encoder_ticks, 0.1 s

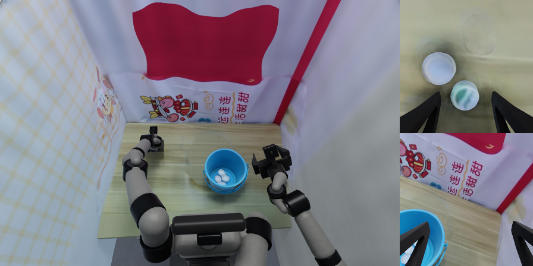R joints -153 120 -125 -142 78 40 11, 281 -246 429, 93 6 -35, 17 -94 29, 89. L joints -63 20 -88 -38 106 31 7, 552 254 29, 37 1 -93, 1 -100 -1, 55. Camera -106 23 1179, 54 -2 -84, -5 -100 -1
311,3412,622,432,2938,2503,2177,89,1332,2277,1049,1620,3250,2402,2132,55

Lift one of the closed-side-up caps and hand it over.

369,3423,654,416,2919,2484,2171,89,1348,2258,1056,1652,3229,2399,2115,49
